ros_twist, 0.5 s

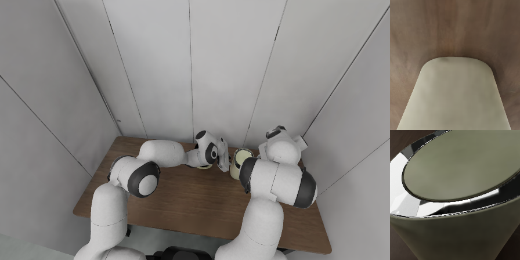R 506 -430 110, 3 64 -76, 100 -7 -3, 31. L 518 -258 119, -6 -63 -77, 100 -7 -1, 29. Camera -74 -61 1019, 69 1 -73, 0 -100 -1

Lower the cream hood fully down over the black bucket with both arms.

right_twist: {linear: {x: 0.000, y: 0.000, z: -0.007}, angular: {x: -0.01, y: -0.01, z: 0.00}}
right_gripper: {position: 0.030}
left_twist: {linear: {x: -0.001, y: -0.001, z: -0.009}, angular: {x: 0.00, y: 0.00, z: 0.00}}
left_gripper: {position: 0.030}
